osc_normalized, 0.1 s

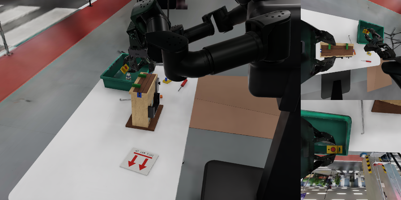R 656 -269 124, 80 14 -59, 59 5 81, 36. L 470 11 264, 1 -38 -93, -100 -3 0, 49. Camera 152 1109 837, 21 -82 -54, -97 -25 0

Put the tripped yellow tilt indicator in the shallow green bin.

[0.094, 0.004, -0.087, -0.022, 0.010, -0.042, 0.46, 0.000, 0.000, 0.000, 0.000, 0.000, 0.000, -0.08]
